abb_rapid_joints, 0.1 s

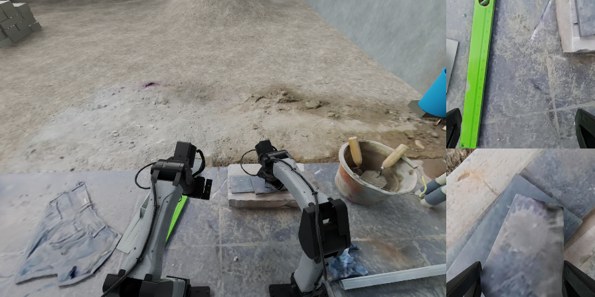R joints 12 105 88 -60 18 54, 395 -168 143, 29 -26 -92, -69 -73 -1, 67. L joints -10 83 91 -80 0 1, 295 155 254, 31 -5 -95, -17 -98 0, 98. Camera -46 44 868, 66 0 -75, -2 -100 -2
T_ROB_R: MoveAbsJ [12.5,104.8,88.2,-59.9,18.2,54.3], vmax, fine, tool0;
T_ROB_R: g_MoveTo 66.8;
T_ROB_L: MoveAbsJ [-9.8,82.8,91.1,-79.5,0.3,0.7], vmax, fine, tool0;
T_ROB_L: g_MoveTo 98.2;

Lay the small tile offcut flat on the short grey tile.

T_ROB_R: MoveAbsJ [14.1,107.1,86.8,-57.5,20.0,56.3], vmax, fine, tool0;
T_ROB_R: g_MoveTo 25.4;
